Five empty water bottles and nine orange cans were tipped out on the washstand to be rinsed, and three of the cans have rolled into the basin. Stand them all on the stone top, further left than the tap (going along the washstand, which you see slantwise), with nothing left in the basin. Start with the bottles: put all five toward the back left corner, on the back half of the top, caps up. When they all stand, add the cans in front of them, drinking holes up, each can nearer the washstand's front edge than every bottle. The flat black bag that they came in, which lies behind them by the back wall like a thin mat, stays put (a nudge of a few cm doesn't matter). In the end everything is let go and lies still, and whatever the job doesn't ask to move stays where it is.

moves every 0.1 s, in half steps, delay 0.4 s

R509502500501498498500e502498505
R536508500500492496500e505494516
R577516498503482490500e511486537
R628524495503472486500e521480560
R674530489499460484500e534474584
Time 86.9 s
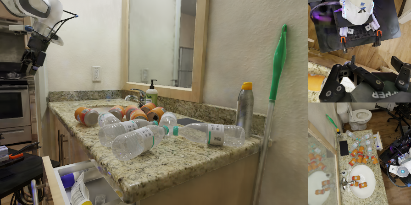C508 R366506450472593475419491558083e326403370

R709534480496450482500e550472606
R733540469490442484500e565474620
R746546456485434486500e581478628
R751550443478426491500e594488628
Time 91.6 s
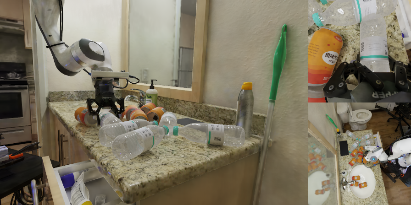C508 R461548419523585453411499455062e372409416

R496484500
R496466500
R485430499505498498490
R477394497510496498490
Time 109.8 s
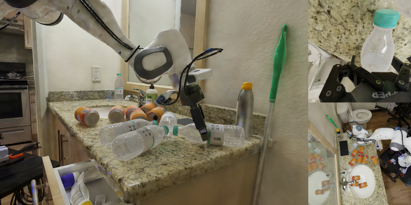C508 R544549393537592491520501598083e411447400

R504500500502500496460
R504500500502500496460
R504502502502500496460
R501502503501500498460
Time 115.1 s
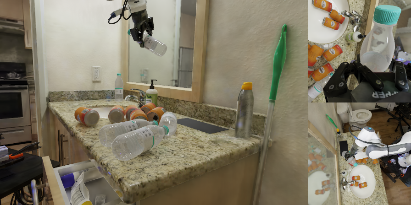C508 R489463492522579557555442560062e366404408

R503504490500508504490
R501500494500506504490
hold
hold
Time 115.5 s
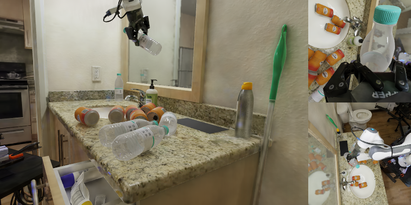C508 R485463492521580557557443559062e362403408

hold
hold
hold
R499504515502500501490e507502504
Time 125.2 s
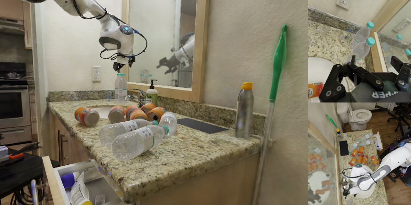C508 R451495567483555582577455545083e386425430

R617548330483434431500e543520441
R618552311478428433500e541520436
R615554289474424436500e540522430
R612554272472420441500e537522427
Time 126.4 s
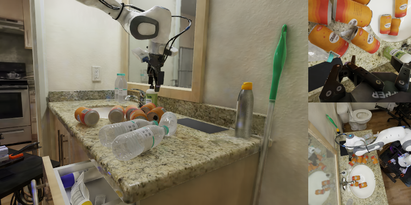C508 R500519476491594532464466587083e400430403

R519502315475450505500e507518450
R513498350481456506500e505516460
R510498391487464507500e505514469
R507498437494472504500e504510479
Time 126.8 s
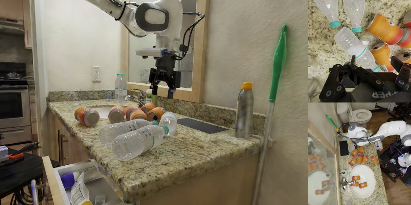C508 R509524431492600505436491576083e402431392

R507498481499478502500e504508488
R505496507504484502500
R504496520505486503500
R505496521506488501500
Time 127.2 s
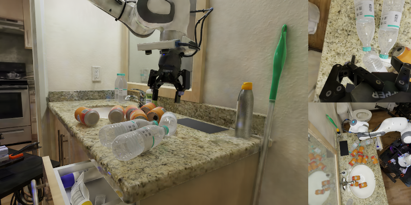C508 R510525399490599486423501563083e402433385

R506498519506488501500
R507498517506488501500
R506500514506490501500
R504500509506494501500
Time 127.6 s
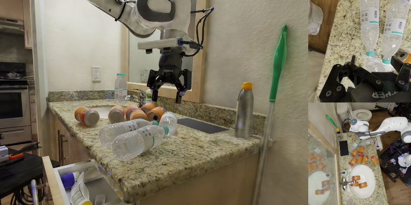C508 R510525396490598483421502561083e402433384

R503500504
hold
hold
hold
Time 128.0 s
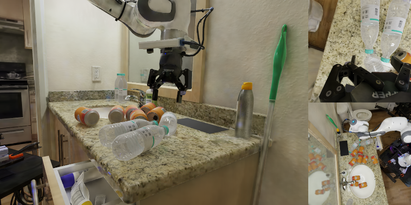C508 R511524398490598485418501557083e402434384

R498500504
R498500504
hold
hold
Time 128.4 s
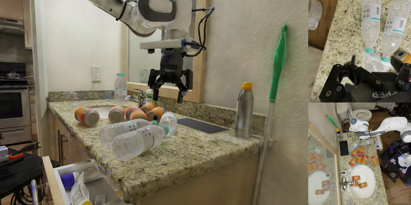C508 R512524398490599486417500556083e403434384

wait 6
R498530499498500499468
R496560498498500499468
R496562498498500499471
R498580495497500496481
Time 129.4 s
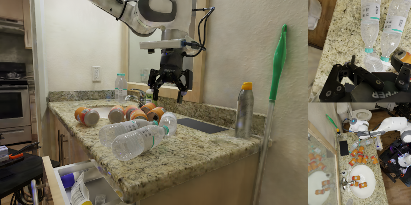C508 R511524399490599487418499557083e403434384

R501588494496500496490
R502578492496500496500
R502572492494500495500
R504566491495500493500
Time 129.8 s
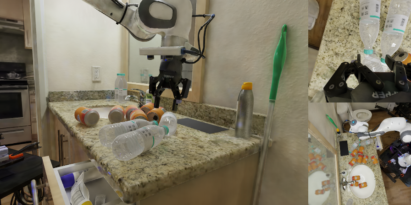C508 R510530399488599488418497556056e404436383

R504552491493500492500
R504540493493500492500
R504524493492500494500
R504512496492500494500
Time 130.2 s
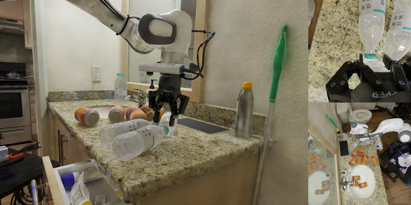C508 R510542399487599489417495556051e406440382

R505506494492500494500
R507504495493500492500
R505504494493502492460
R505506494493502492460
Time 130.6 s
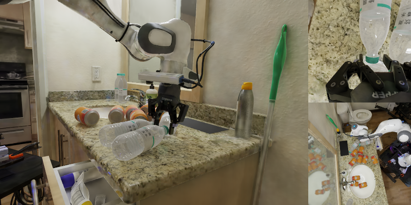C508 R509547398487599489417496556051e407442381

R500506496494500495460
R497502496495500497461
R497498496498500499469
R497496496498500499469
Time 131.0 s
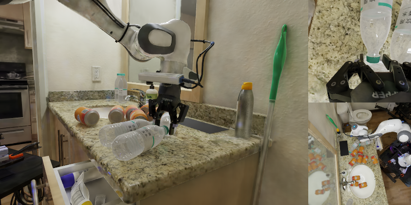C508 R510547398488599488417497556043e407442382

R497496496498500499469
R497496496
R496480498
R496464498
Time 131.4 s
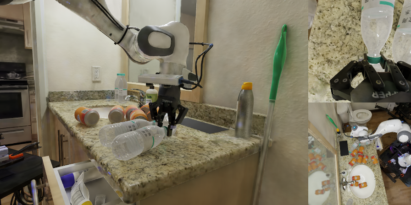C508 R510549398490599486417499556031e407442382

R498432499
R496406500
R490380502
R486362506504500506490
R487366509505500507490
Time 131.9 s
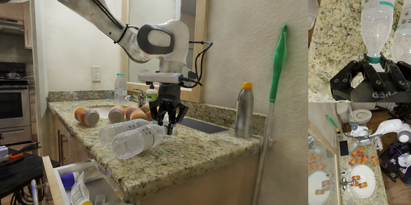C508 R511546397491599486417501556031e406440382

R489376508508498506490
R492420507508496506490
R492458507510496507490
R492488507512496508490
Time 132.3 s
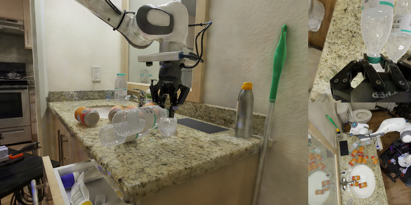C508 R511531397493598482418504557031e403434384

R494500508512496508490
R494502508512496508490
R496502509512496508490
R498500508510496507490
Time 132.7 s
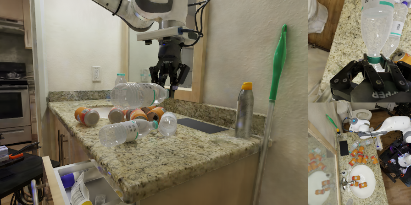C508 R511518397494598481418506558031e399430385

R504500506507498504490
R506500505
R507502504
R504502502
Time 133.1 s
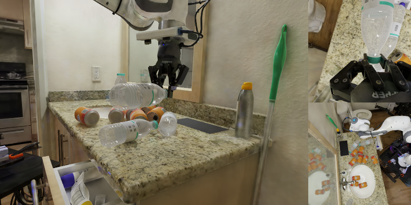C508 R510518397491598484418502557031e399430384

hold
hold
hold
hold
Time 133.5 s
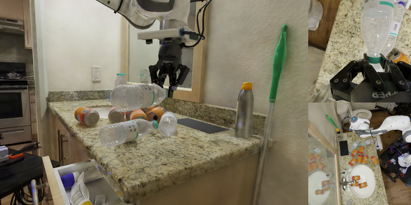C508 R510518397490599486417500556031e400431384

R502494519501498498490e498496504
R511486577509492491490e496492512
R517470661522482482490e493486519
R521448757537474471490e487476529
R512460708530478477490e487478525
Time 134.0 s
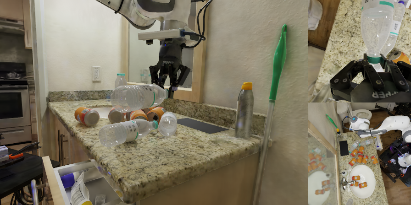C508 R510518398490599487417499556031e401431384

R491438758537474471490e481470529
R463406813548470466490e471462530
R464420746539478472490e471464521
R421386790546474471490e464454527
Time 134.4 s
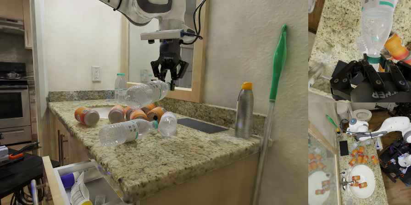C508 R513512422499600499412499548031e400431386

R439422684530486480490e468462515
R396382743543480477490e461454520
R346340788554476473490e451448527
R367372724542482479490e456454520
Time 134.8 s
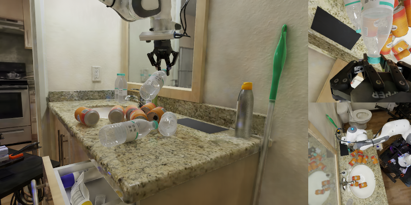C508 R511499466511596524406502533031e399428391

R321352730544480480490e448448523
R378412636525490486490e457458514
R341384655536486487490e454458515
R314366661540484487490e452456516
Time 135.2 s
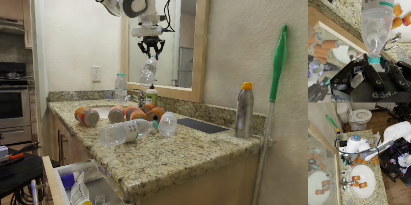C508 R496478507515585551402505521031e396425395

R349400621532490489490e458462512
R341404606528490489490e453460512
R360422582524494492490e456464512
R389440561521496495490e462470508
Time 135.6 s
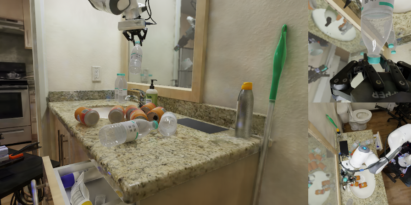C508 R477460533514573567401509512031e393421398

R430472532511500496490e469474504
R471500508502506496490
R495512497499508497490
R501514494497508496490
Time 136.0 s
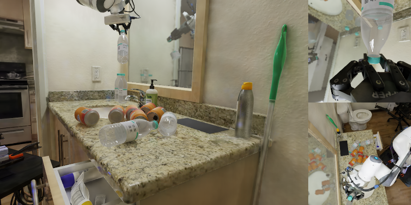C508 R452440554509558581401511503031e389418400

R501514494497508496490
R501514494497508496490
R501514494497508496490
R500510496497506496490
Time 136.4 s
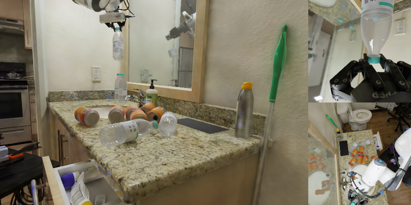C508 R443435559507553584401511501031e387416400

R502506496496506498490
hold
hold
hold
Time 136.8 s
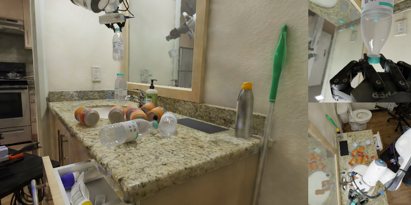C508 R443436558508553584401512502031e386416400

hold
hold
hold
R496498512504498502490e513510502
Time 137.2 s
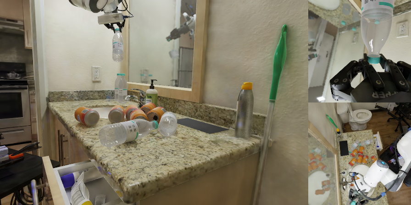C508 R443436558511554583401513505031e384414401

R490498533513496502490e522518513
R478502565522494505490e538532531
R462514602535492506490e555552555
R443534635542490510490e569572577
R425560653545490514490e574590602
R407588662544490515490e569604620
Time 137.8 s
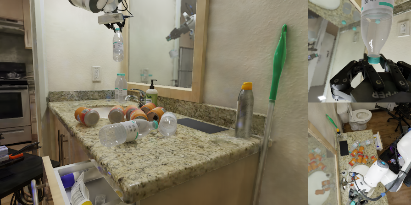C508 R443436559512553584401513506031e385414402

R393612659540492514490e559614633
R386628646535492511490e543616636
R384632628527494509490e527612630
R399618603521496508490e514598610
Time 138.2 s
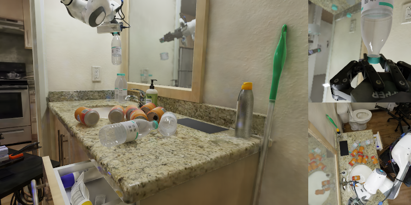C508 R438438573511538592401510507031e389419409

R426586577513496506490e508578582
R457552550508496502490e505554552
R481528533
R495518522
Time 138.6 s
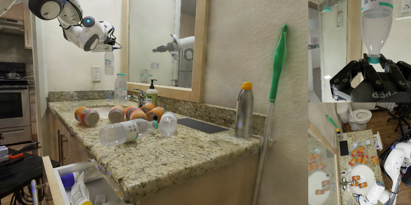C508 R419456594507520598400502507031e395432428

R493516519
R486520520
R481524520497494501490
R481524520
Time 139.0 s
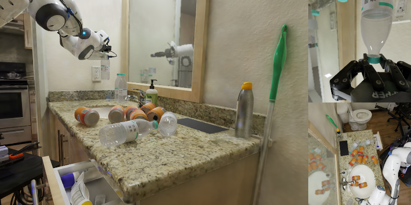C508 R413462600507516598400500507031e395438436

R486518515
R493508510
R500502504
hold
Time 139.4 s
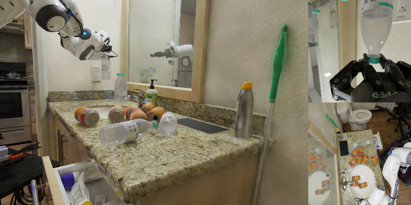C508 R413463600507516599400501507031e395439436

R503498499
hold
R497500496
R497500496
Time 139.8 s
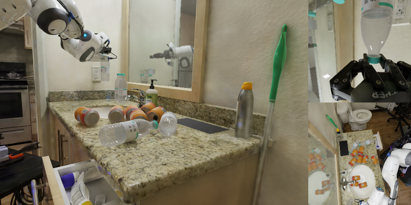C508 R412465602505516599400500505031e395441438

R497500496
R497500496
R497500496
R497500496
R498526513
R499550529
R500554531
R503566544
R507572553
R511568553505502498490
